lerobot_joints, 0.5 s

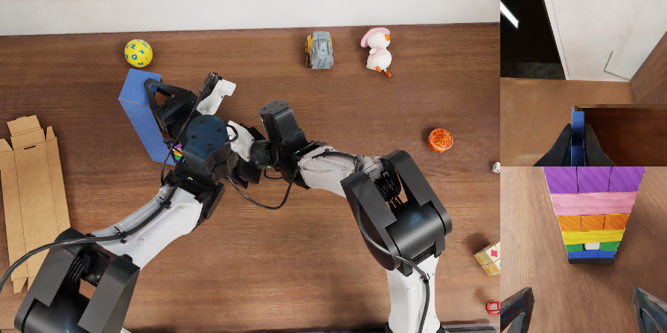R joints 29 123 68 10 -38 -31, 391 79 43, 19 81 -55, 97 -24 -3, 76. L joints -31 98 52 50 -70 93, 427 181 273, 77 63 1, 1 0 -100, 8. Camera 33 30 896, 37 -1 -93, -3 -100 0
{"right_j1.pos": 28.5, "right_j2.pos": 123.5, "right_j3.pos": 67.8, "right_j4.pos": 10.4, "right_j5.pos": -38.4, "right_j6.pos": -31.0, "right_grip.pos": 76, "left_j1.pos": -31.5, "left_j2.pos": 97.6, "left_j3.pos": 51.7, "left_j4.pos": 49.6, "left_j5.pos": -69.7, "left_j6.pos": 93.3, "left_grip.pos": 8}

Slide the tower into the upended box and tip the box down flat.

{"right_j1.pos": 28.4, "right_j2.pos": 122.2, "right_j3.pos": 68.0, "right_j4.pos": 10.5, "right_j5.pos": -37.5, "right_j6.pos": -31.6, "right_grip.pos": 77, "left_j1.pos": -31.5, "left_j2.pos": 97.6, "left_j3.pos": 51.7, "left_j4.pos": 49.6, "left_j5.pos": -69.7, "left_j6.pos": 93.3, "left_grip.pos": 0}
